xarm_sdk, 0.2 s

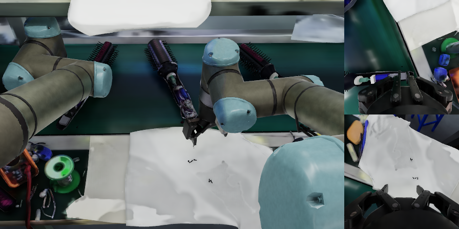R 556 -104 62, 0 0 -100, -35 94 0, 87. L 671 295 47, 0 0 -100, -92 40 0, 18. Camera -11 23 880, 62 -3 -78, -3 -100 1
right.set_servo_cartesian([556.3, -103.7, 62.4, 179.7, -0.1, -159.7])
right.set_gripper_position(848)
left.set_servo_cartesian([670.8, 295.3, 46.8, 179.9, 0.0, -113.6])
left.set_gripper_position(173)

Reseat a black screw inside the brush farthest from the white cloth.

right.set_servo_cartesian([556.2, -103.7, 62.2, 179.7, -0.2, -159.7])
left.set_servo_cartesian([675.0, 304.8, 44.6, 179.9, 0.0, -107.2])
left.set_gripper_position(176)
